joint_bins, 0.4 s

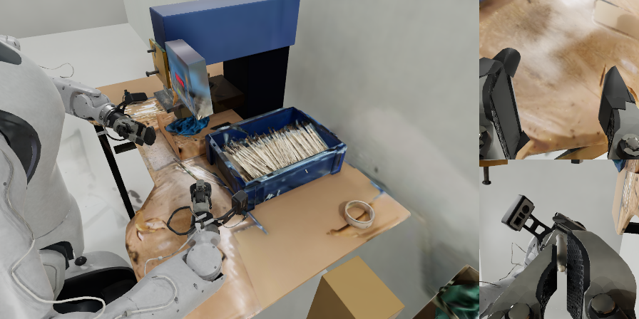R joints -72 -36 51 -88 55 -29 49, 390 -136 151, 35 93 12, 8 10 -99, 5. L joints 107 -30 -74 -126 30 -19 -3, 305 103 172, 50 -84 -21, -74 -54 40, 41. Camera 212 -709 751, 35 67 -66, 88 -47 0

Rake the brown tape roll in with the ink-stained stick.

122 144 134 115 117 128 108 0 149 131 110 126 116 130 131 89
